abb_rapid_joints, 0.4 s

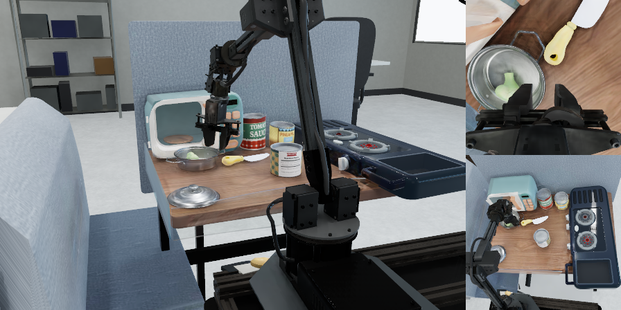R joints 8 20 0 6 66 -137, 368 60 59, 6 7 -100, -61 -79 -9, 27. Camera -432 226 290, 92 -23 -30, -24 -97 0
MoveAbsJ [7.6,19.8,-0.3,5.6,65.8,-137.4], vmax, fine, tool0;
g_MoveTo 26.6;

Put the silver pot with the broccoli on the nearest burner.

MoveAbsJ [8.2,21.4,1.4,5.8,63.1,-137.4], vmax, fine, tool0;
g_MoveTo 25.1;
